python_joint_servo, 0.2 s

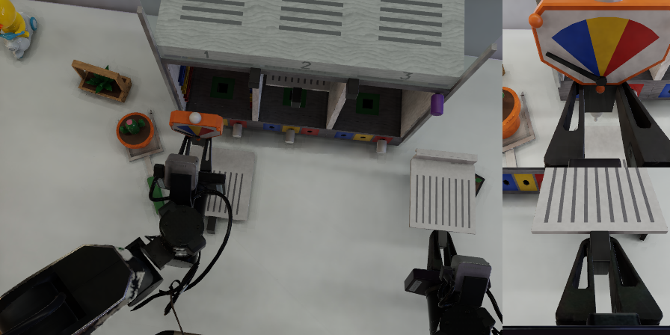R joints 36 87 -5 -58 -30 13, 280 -230 95, 94 5 -35, 5 -100 0, 14. L joints -40 113 -23 -78 42 -8, 374 165 104, 99 5 -16, 5 -100 0, 26. Camera 147 42 855, 25 4 -97, 16 -99 0
right.servo_j([0.629, 1.516, -0.085, -1.008, -0.519, 0.221])
right.gripper.move(0.014)
left.servo_j([-0.697, 1.965, -0.397, -1.366, 0.731, -0.145])
left.gripper.move(0.026)

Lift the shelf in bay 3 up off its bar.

right.servo_j([0.332, 1.656, -0.215, -1.070, -0.268, 0.102])
right.gripper.move(0.000)
left.servo_j([-0.814, 2.036, -0.574, -1.267, 0.812, -0.162])
left.gripper.move(0.000)
